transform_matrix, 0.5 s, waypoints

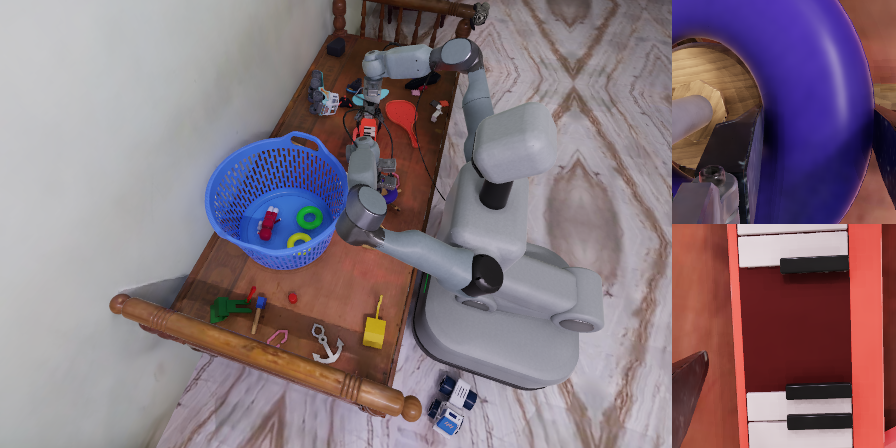R 456 -493 69, -5 25 -97, 98 21 0, 85. L 315 -141 80, -24 -13 -96, -17 98 -9, 39. Camera 241 638 1180, 16 -49 -86, -95 -31 0
right matrix: -0.200 0.978 -0.053 0.456 0.946 0.207 0.248 -0.493 0.253 -0.001 -0.967 0.069; gripper: 0.085
left matrix: -0.956 -0.171 -0.237 0.315 -0.143 0.981 -0.133 -0.141 0.255 -0.093 -0.962 0.080; gripper: 0.039

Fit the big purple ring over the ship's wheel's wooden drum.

right matrix: -0.201 0.978 -0.054 0.456 0.946 0.208 0.247 -0.493 0.253 -0.001 -0.967 0.069
left matrix: -0.954 -0.176 -0.244 0.316 -0.151 0.981 -0.119 -0.143 0.260 -0.076 -0.963 0.078; gripper: 0.055
